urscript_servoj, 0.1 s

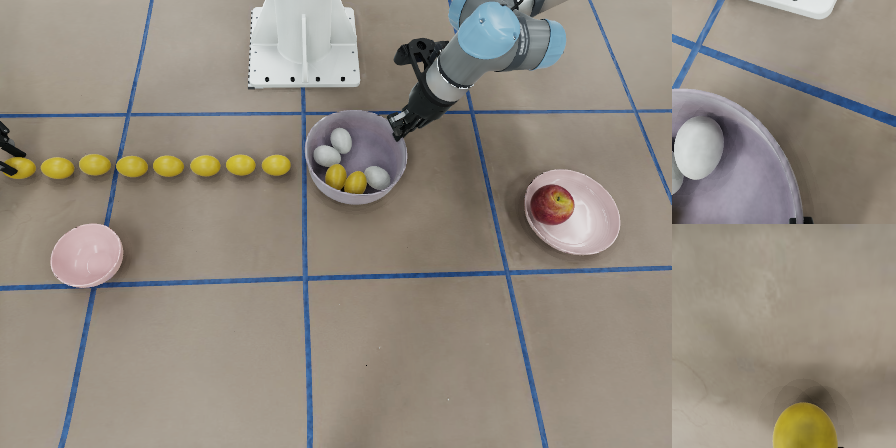R joints 50 -104 78 8 128 165, 346 -585 43, 16 52 -84, -99 5 -15, 42. L joints -28 -105 -108 -113 -119 81, 313 193 69, -11 -26 -96, -40 89 -19, 6. Camera 851 -3 802, -42 6 -91, 5 100 5
servoj([0.8688, -1.8154, 1.3680, 0.1401, 2.2347, 2.8727]) # right
rq_move(134) # right
servoj([-0.4923, -1.8263, -1.8915, -1.9736, -2.0780, 1.4207]) # left
rq_move(237) # left

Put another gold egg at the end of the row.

servoj([0.8680, -1.8154, 1.3677, 0.1411, 2.2342, 2.8736]) # right
rq_move(232) # right
rq_move(255) # left
